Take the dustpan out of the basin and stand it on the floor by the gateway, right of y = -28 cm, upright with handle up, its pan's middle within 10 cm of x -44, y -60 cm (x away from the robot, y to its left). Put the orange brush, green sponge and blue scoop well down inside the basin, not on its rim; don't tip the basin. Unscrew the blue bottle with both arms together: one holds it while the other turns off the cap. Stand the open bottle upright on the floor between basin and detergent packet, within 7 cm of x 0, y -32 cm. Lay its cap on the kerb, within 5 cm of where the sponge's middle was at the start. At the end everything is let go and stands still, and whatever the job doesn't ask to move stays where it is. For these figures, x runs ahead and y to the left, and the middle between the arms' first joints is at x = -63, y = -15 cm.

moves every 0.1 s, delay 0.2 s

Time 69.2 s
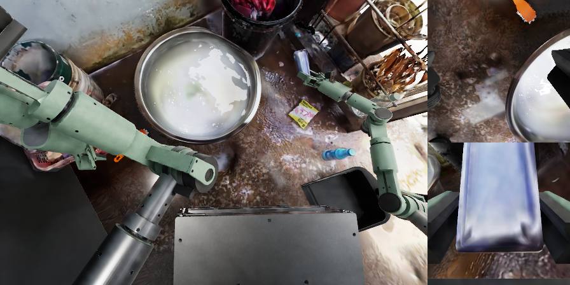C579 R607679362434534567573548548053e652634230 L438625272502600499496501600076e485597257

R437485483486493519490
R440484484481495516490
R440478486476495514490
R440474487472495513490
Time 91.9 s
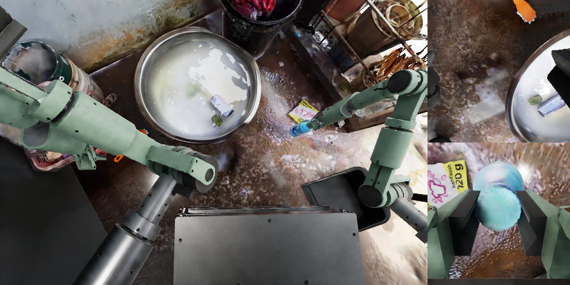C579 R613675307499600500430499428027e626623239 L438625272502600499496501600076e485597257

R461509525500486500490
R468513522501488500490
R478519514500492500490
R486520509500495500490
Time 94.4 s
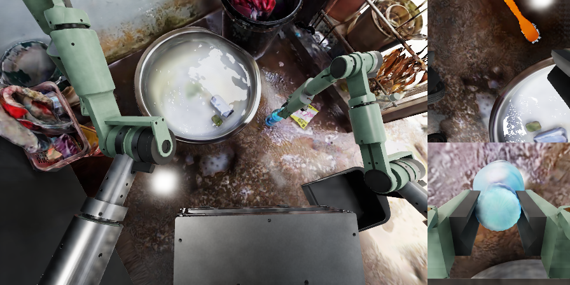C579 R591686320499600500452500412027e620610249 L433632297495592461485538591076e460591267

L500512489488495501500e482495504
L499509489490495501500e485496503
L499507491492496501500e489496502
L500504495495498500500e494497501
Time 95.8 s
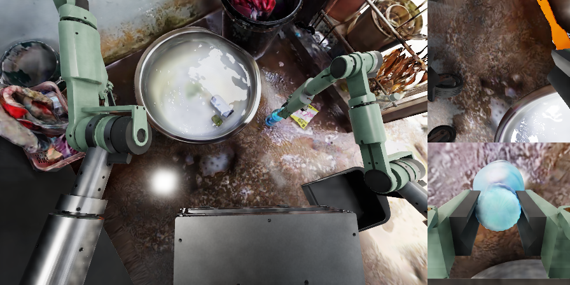C579 R591686320499600500452500412027e620610249 L434641295494582443478555581076e451586269

L511526518502508501500e500482505
L510529511501505500500e500481504
L507532503500500500500e501478504
L502531497500495501500e502477504
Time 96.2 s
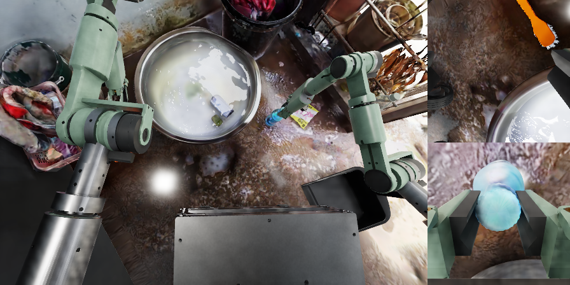C579 R591686320499600500452500412027e620610249 L439652302487583446487553584076e451579271

L495529493501490502500e503479503
L490526492502486503500e503479503
L486521493504484503500e505480502
L482517494505484504500e507481501
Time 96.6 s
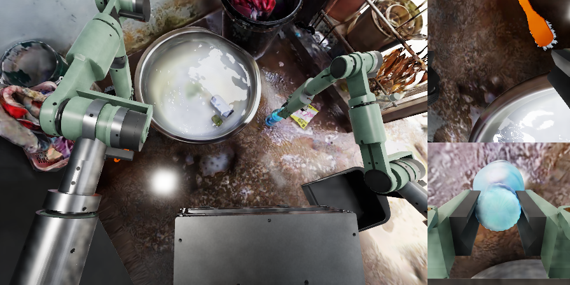C579 R591686320499600500452500412027e620610249 L437665300492584446475551582076e452570273

L480511498506485505500e505485501
L484507499505488504500e503489500
L490503500503492502500e501495500
L497501500501497500500e499499500
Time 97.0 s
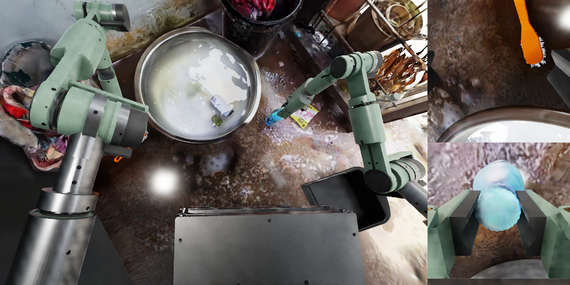C579 R591686320499600500452500412027e620610249 L430670298498587451455543578076e453564273

L500500500
hold
hold
hold
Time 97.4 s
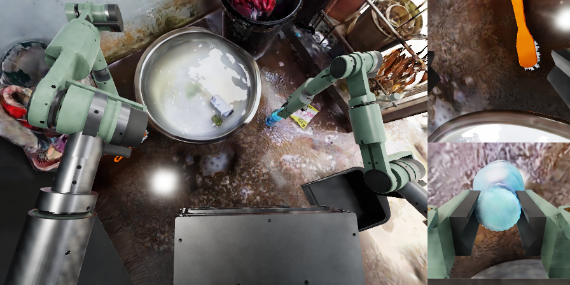C579 R591686320499600500452500412027e620610249 L429671298500588452452542577076e455562273

L502503500e502501500
L507510499502498500500e509499499
L514519498504496500500e518496499
L518526497507495501500e526495498
L517529497509493502500e532493496
L512527497510491504500e533494495
L504524497511491506500e534494493
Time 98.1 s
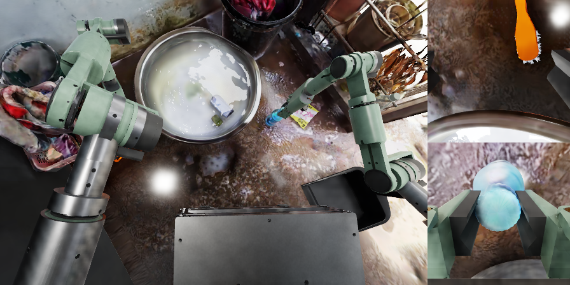C579 R591686320499600500452500412027e620610249 L436681296502592460445534576076e463561272

L496518498512491508500e533493492
L488512498512491509500e531493491
L485505498511492509500e526495492
L485501499508494508500e520496493
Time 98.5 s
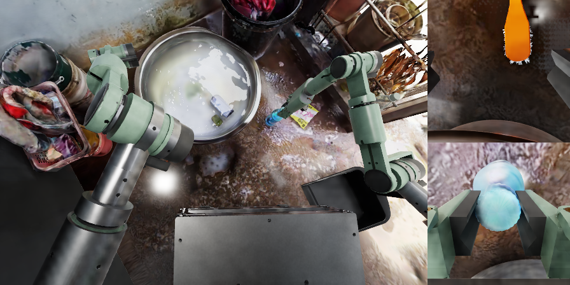C579 R591686320499600500452500412027e620610249 L434690295496597476432515572076e476559270

L490500500505496505500e511498496
L496500500502498502500e504499498
hold
hold
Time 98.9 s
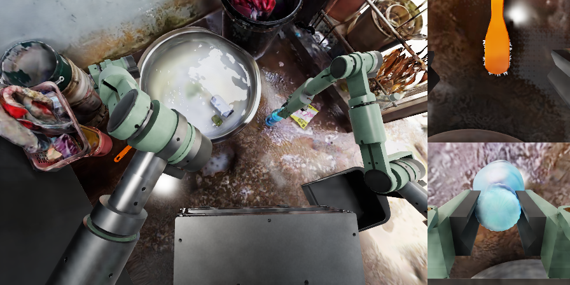C579 R591686320499600500452500412027e620610249 L430690294489598483427504568076e482558268

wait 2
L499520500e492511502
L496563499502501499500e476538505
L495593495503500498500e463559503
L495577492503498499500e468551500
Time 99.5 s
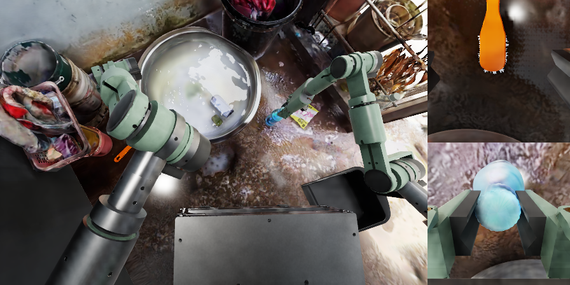C579 R591686320499600500452500412027e620610249 L430701296490598486428502569076e478563268

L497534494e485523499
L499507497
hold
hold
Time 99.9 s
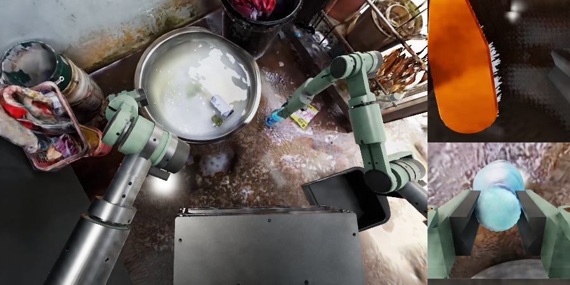C579 R591686320499600500452500412027e620610249 L428721293491599488426501567076e470577269

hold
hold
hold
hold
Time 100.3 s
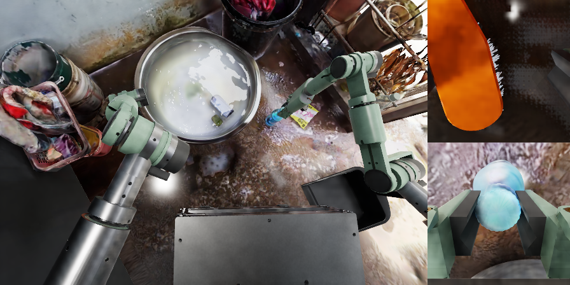C579 R591686320499600500452500412027e620610249 L428721293491599488426501567076e470576269

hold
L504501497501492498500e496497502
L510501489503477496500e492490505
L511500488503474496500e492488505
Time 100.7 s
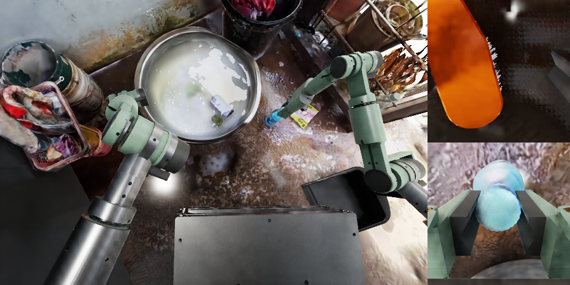C579 R591686320499600500452500412027e620610249 L429721293492599488423502564076e470576269

L506499496501488498500e496494502
hold
hold
hold
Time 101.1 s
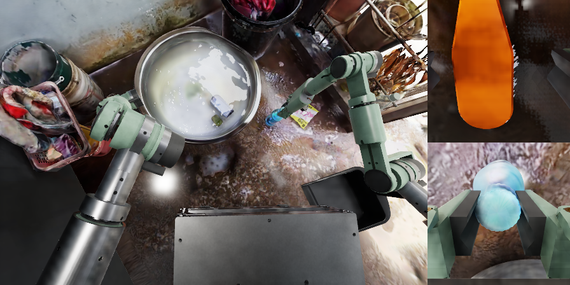C579 R591686320499600500452500412027e620610249 L432721290498599489411503545076e468573270

hold
L500500499500500500460
L500500500500500500460
L501500501500500500460
L500500499500500500460
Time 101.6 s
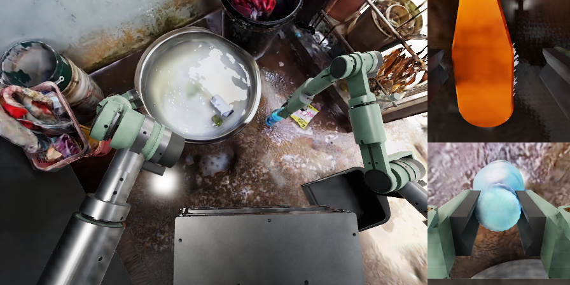C579 R591686320499600500452500412027e620610249 L432721290498599489411503545048e468573270

L500500499500500500464
L500500500500500500464
L500500500500500500464
hold
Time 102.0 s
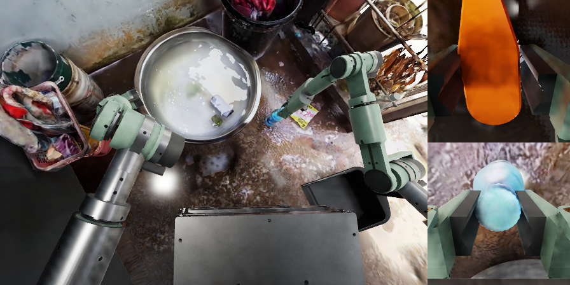C579 R591686320499600500452500412026e620610249 L432721290498599489411503545037e468572270

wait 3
L500491499499501500490
L499482497498502501490
L498465497495503501490
L498451495493504501490
L501441496492506501490
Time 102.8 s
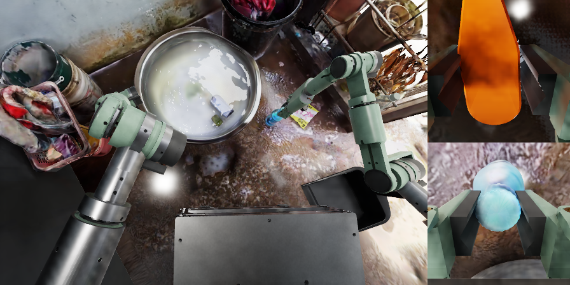C579 R591686320499600500452500412026e620610249 L431713288497599485412504547037e470566271

L504436496491506500490
L509438500492506498490
L514443502493507496490
L521456506495506492490e492467501
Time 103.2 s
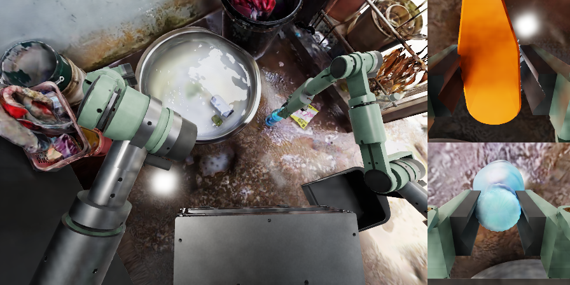C579 R591686320499600500452500412026e620610249 L433688286496596473416511553037e473552271

L526466509496504490490e484475502
L535474518498508490490
L542479525499513491490
L548487532503520494490
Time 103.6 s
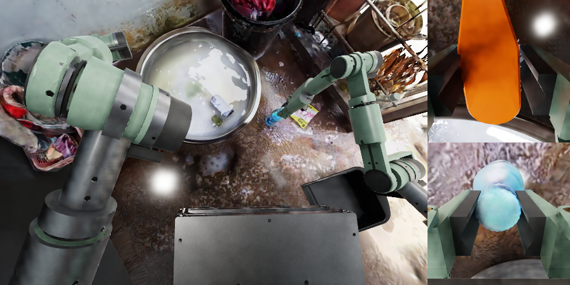C579 R591686320499600500452500412026e620610249 L444672291505594467424525560037e473541270

L549492539507525497490
L551497542510529499490
L549501543511531499490
L548507543513532499490
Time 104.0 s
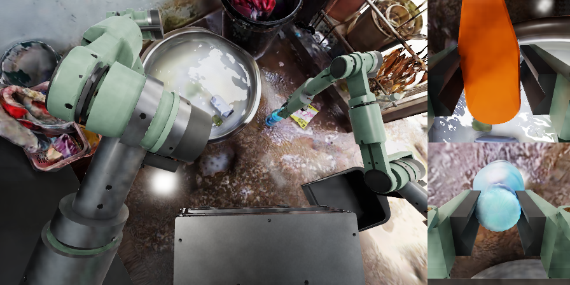C579 R591686320499600500452500412026e620610249 L464669306500597474452523585037e481541268

L546512543515531498490
L540518536514526496490e510503496
L533524531513521496490e502504500
L524532524513516495490
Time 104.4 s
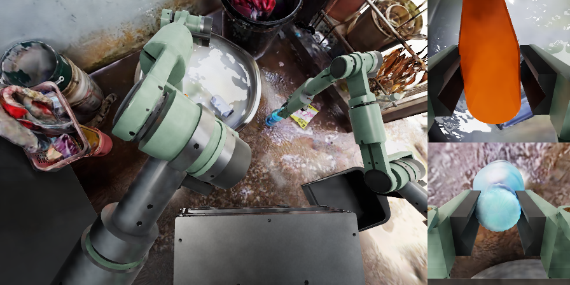C579 R591686320499600500452500412026e620610249 L484673325497600497494503600037e490544265

L519538519513512494490
L511544510512505495490
L506548506511501495490
L502538501508500496490
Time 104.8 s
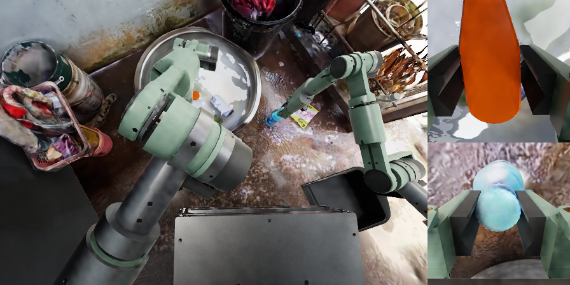C579 R591686320499600500452500412026e620610249 L492688334505599516512483598037e490549266

L499526499505499498490
L498512500
L500504499e496500502
Le496497502
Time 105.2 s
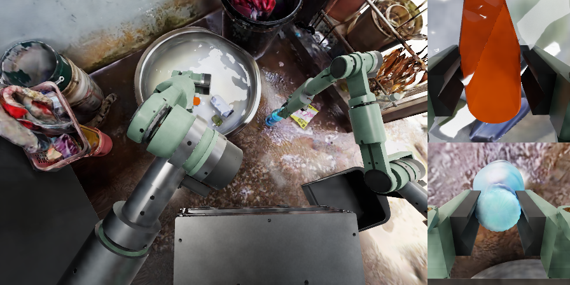C579 R591686320499600500452500412026e620610249 L491700334508597524510475596037e488556266

hold
hold
hold
hold
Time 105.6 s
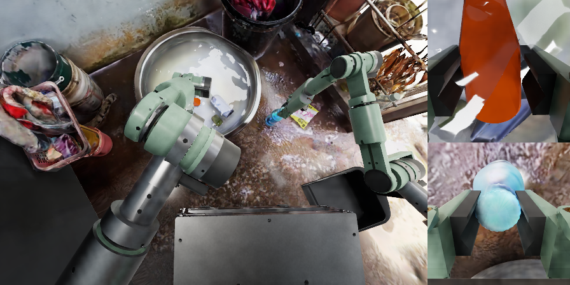C579 R591686320499600500452500412026e620610249 L492701333508597523510476596037e488556267

hold
L496505505501502501490e500507499
L490518515504507504490e503526496
L488531521507513507490e506546491
L495539517507518509490e507556486
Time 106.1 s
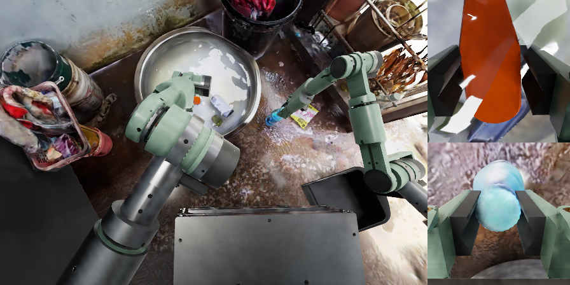C579 R591686320499600500452500412026e620610249 L490702338507596527516472595037e488562265

L505537510506518508490e506552484
L508526502504513504490e504535487
L504512499501505501490e501515494
L501503499
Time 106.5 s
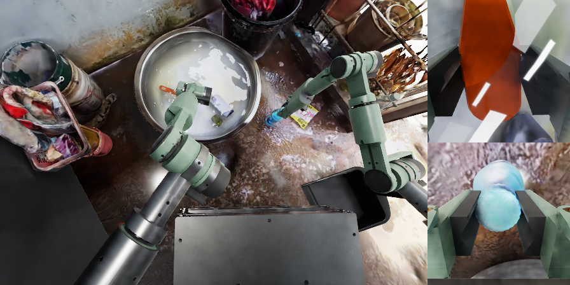C579 R591686320499600500452500412026e620610249 L490717342505594534541467585037e490578261

hold
hold
hold
L499500500500500500539
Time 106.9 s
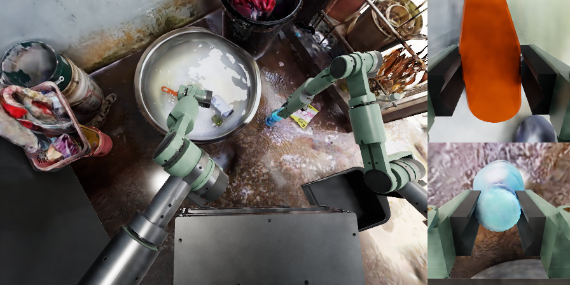C579 R591686320499600500452500412026e620610249 L491717342505594534541468585037e490581260

L500500500500500500539
L500500500500500500536
L500500500500500500518
hold
hold
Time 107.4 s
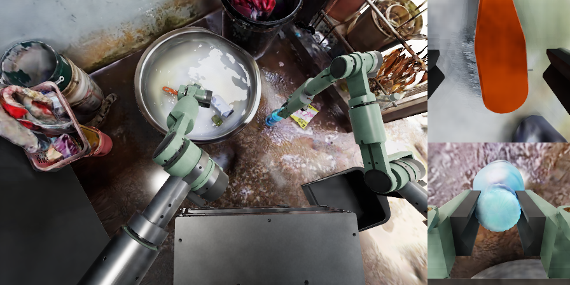C579 R591686320499600500452500412026e620610249 L491717342505594534541468585074e490581260

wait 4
L499493499
L499485498
L500470495
L501458494
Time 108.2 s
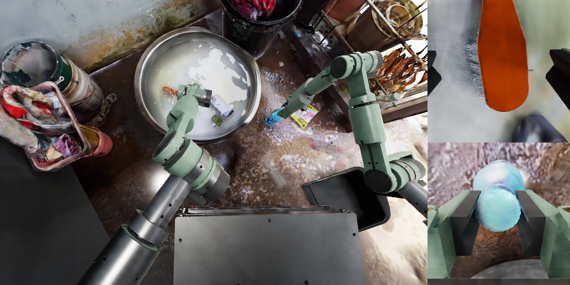C579 R591686320499600500452500412026e620610249 L490714342504594533541468585074e492575261

L502451497
L501451496
L501463497
L501476499
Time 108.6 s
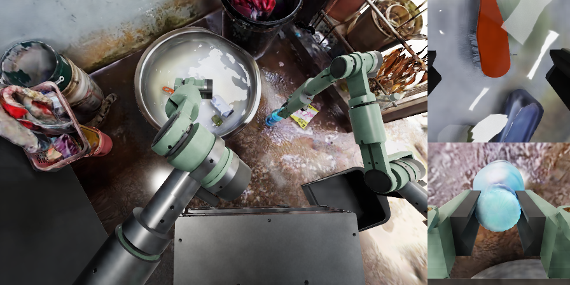C579 R591686320499600500452500412026e620610249 L490697338504594533542468585074e495558262

L501488500e496486502
L500496501e495494503
hold
hold
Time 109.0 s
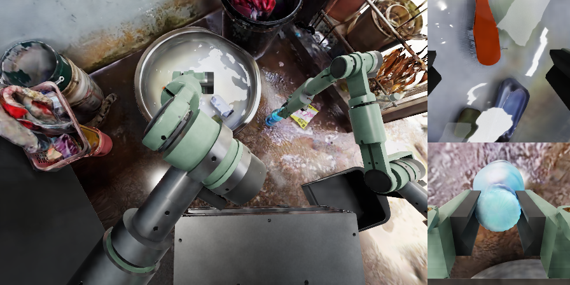C579 R591686320499600500452500412026e620610249 L490691338505594534541468585074e495549263

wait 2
L503501498499499499500e501501499
L511502492496494496500e502501499
L521503484492488492500e501500500
L533503476488484488500e500500500
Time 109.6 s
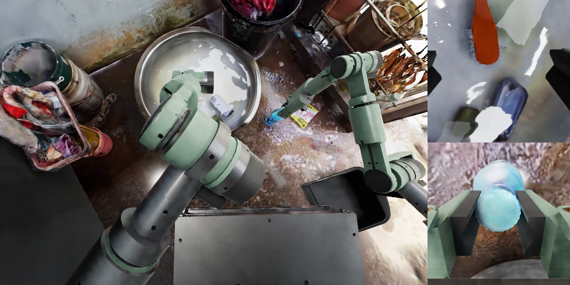C579 R591686320499600500452500412026e620610249 L492690337506595532537468587074e495549263

L545501469485481485500e501500500
L554496464481478483500e501501499
L562489459478477482500e501501500
L568481456475478482500e501501500
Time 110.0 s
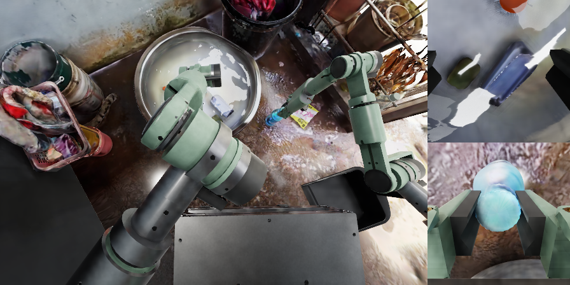C579 R591686320499600500452500412026e620610249 L510691325520597514504485599074e495549263

L570473455473480483500e501501500
L570465455473482484500e501501500
L564459456473485486500e501500499
L558454459473488488500e501500500
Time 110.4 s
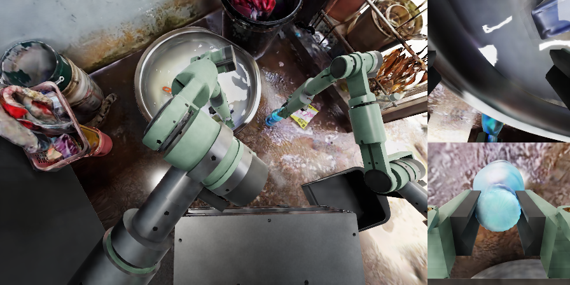C579 R591686320499600500452500412026e620610249 L540680306544589487473527593074e495549263

L548455464476491490500e501500500
L538459470481494491500e501499499
L526469479486496494500e501499499
L514481487491498497500e500500500
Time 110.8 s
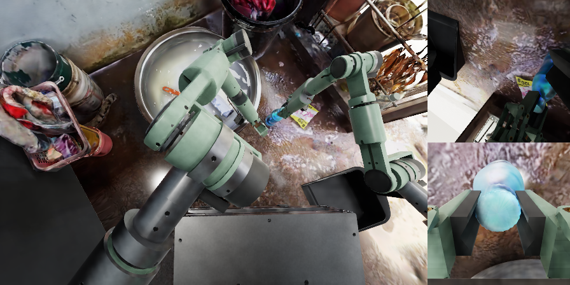C579 R591686320499600500452500412026e620610249 L561661291561572466468561572074e496550263

L505493495497500499500e500500500
hold
hold
hold
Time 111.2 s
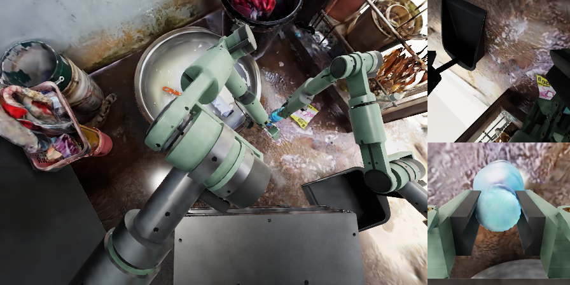C579 R591686320499600500452500412026e620610249 L565656288564567462469567567074e496550263

hold
L501501501e499500500
L504505502501498499500e499502501
L508510503501496498500e498503501
L511515505502495498500e496506503
L515519507503494498500e495508503
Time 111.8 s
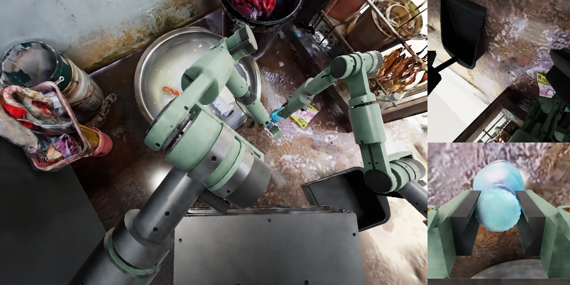C579 R591686320499600500452500412026e620610249 L567658288565567464468567567074e495550263

L517522508503492498500e495510504
L519524509503490498500e494513504
L520525509503489498500e493514504
L521526510503489498500e492517504
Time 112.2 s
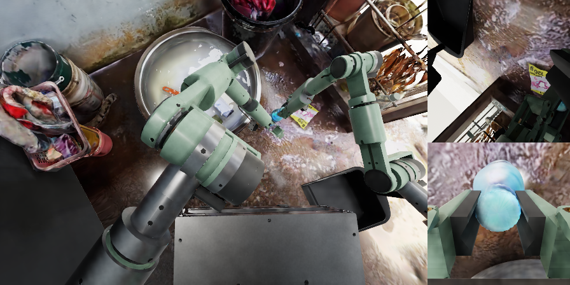C579 R591686320499600500452500412026e620610249 L574666292571566476462565565074e493554264

L520527510503488498500e491519504
L519526510503487498500e491518504
L519525509503486499500e492518503
L518523509503485500500e492518503
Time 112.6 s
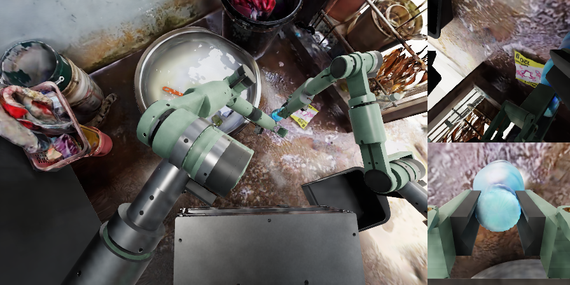C579 R591686320499600500452500412026e620610249 L583677297576565492452564561074e490561266

L515520508503486500500e491518502
L512518508503486501500e492518502
L510516507502485501500e492518501
L508512506501486502500e492517500
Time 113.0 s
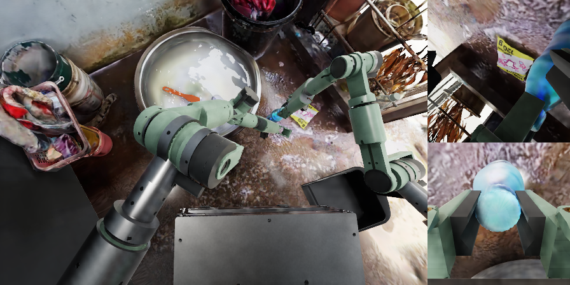C579 R591686320499600500452500412026e620610249 L589686301575565512440560552074e487568267

L504510505501486502500e493516500
L503506505503488502500e493516500
L500505505501488503500e494515499
L498504504499487503500e495513499
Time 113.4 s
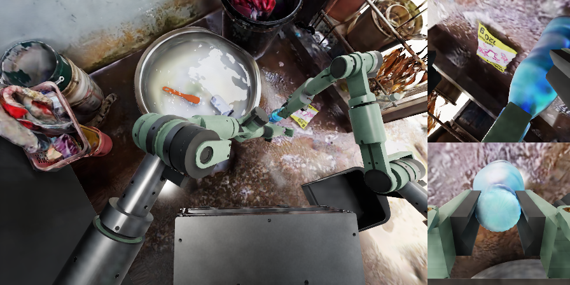C579 R591686320499600500452500412026e620610249 L592690303569567528429557541074e484575267

L497502503499489502500e495512499
L497500502500492502500e495510499
L495500503500492502500e496509499
L496500502500494502500e498507499
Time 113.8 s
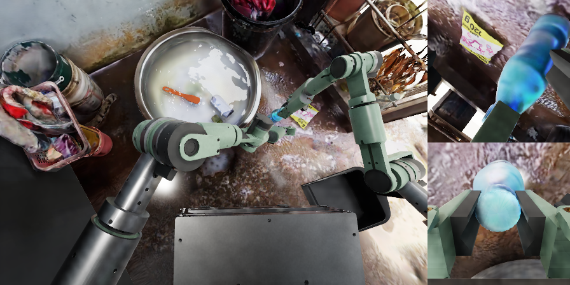C579 R591686320499600500452500412026e620610249 L591691305561569538421554528074e482580266

L497499501500496502500e498505499
L498499501e499503500
Le500501500
hold
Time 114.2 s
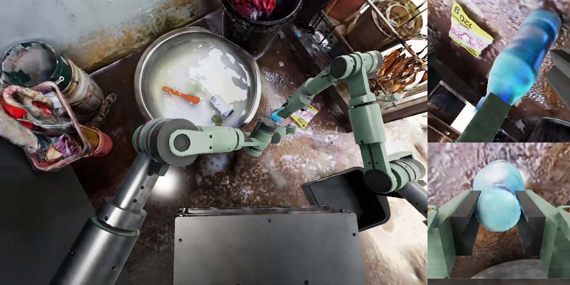C579 R591686320499600500452500412026e620610249 L590691305557571542418552523074e481582266

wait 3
L500504504504502502500e502506497
L501511515513507506500e508514492
L503518524523514511500e515523485
L505521527530519515500e519528479
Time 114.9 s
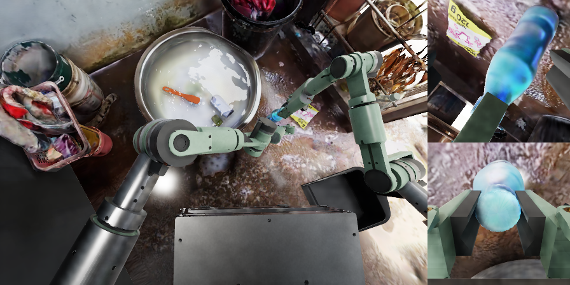C579 R591686320499600500452500412026e620610249 L590692309556569545417547531074e482586264

L507518524531519516500e520529477
L508512517526516515500e517524478
L506506509516511510500e511515486
L503502503506504504500e504506494
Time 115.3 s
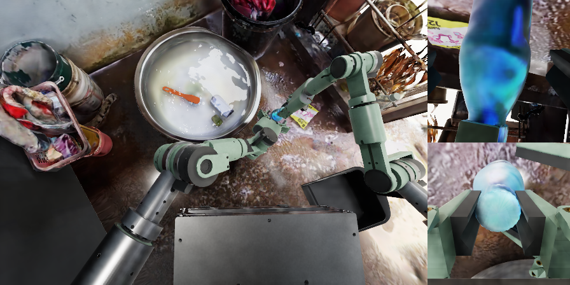C579 R591686320499600500452500412026e620610249 L591699320554560559424506564074e489595257

hold
hold
hold
hold
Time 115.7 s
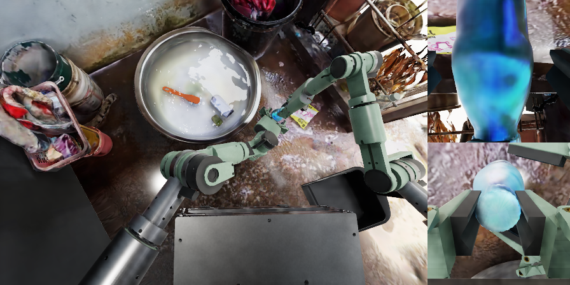C579 R591686320499600500452500412026e620610249 L592700320555559560426500568074e491597254

L500500500500500500460
L500500500500500500460
L500500500500500500460
L499499501500500500460
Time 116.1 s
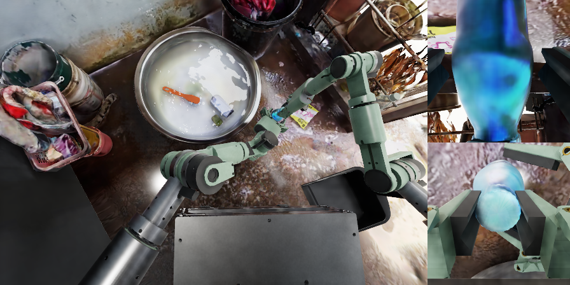C579 R591686320499600500452500412026e620610249 L592700320555558560426500568055e491597254

L500500499500500500460
L500500500500500500460
hold
hold
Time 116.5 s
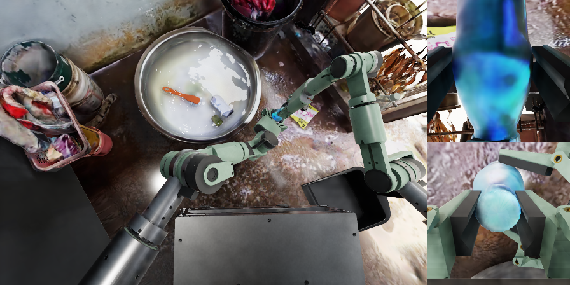C579 R591686320499600500452500412026e621610249 L592700320555559560426499568054e490597255

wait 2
R499500500500491500490
R500500500500481500490
R500499500500467500490
R500499500500457500490
R500499500500454500490
R500499500500452500490
